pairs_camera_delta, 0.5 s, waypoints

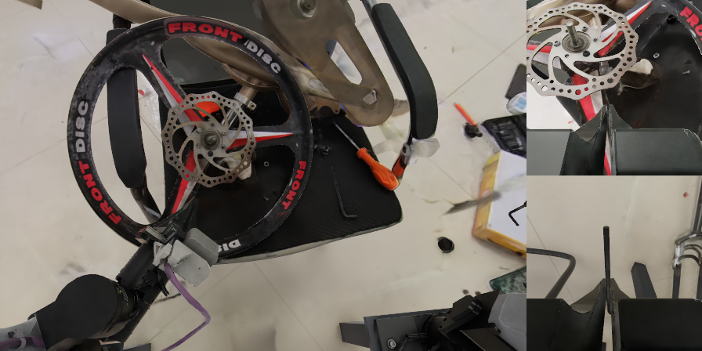R 520 48 583, 25 31 92, 40 83 -39, 4. L -111 45 479, 50 -75 44, 70 64 31, 2. Camera 1044, 5 -42 -90

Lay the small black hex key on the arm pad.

R: position x=-50 y=-158 z=-108 rotation rx=+8.6 ry=-9.0 rz=-32.7 grip=-4 | L: position x=+0 y=+0 z=+0 grip=+1
